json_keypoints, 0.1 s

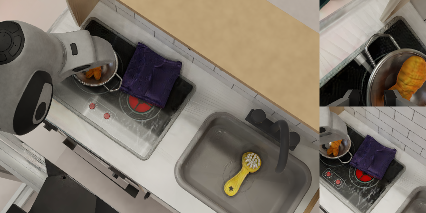R 337 157 86, 23 -11 -97, 72 -65 24, 26. Camera 198 -151 1107, 17 12 -98, 57 -82 0
{"arm": {"points": [309.5, 170.3, 202.1, 320.3, 171.8, 80.5, 353.0, 141.9, 91.6]}}

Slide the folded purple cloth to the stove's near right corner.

{"arm": {"points": [308.6, 167.5, 210.3, 319.5, 171.6, 88.6, 351.6, 138.9, 99.5]}}
